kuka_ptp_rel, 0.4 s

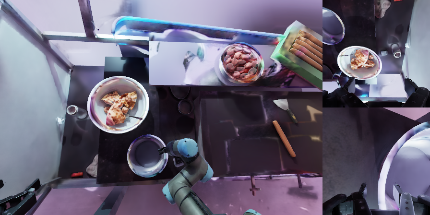R joints -52 -115 -129 -21 102 25, 423 -78 82, -6 22 -97, -25 94 23, 51. L joints -45 -53 -112 -86 69 44, 373 359 543, 47 -3 -88, 3 100 -1, 88. Camera 473 18 993, 22 -8 -97, -2 -100 8

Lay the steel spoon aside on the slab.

R: PTP_REL {A1 -0.53, A2 3.29, A3 0.43, A4 -3.80, A5 0.04, A6 -0.55}
R: GRIP(50.4)
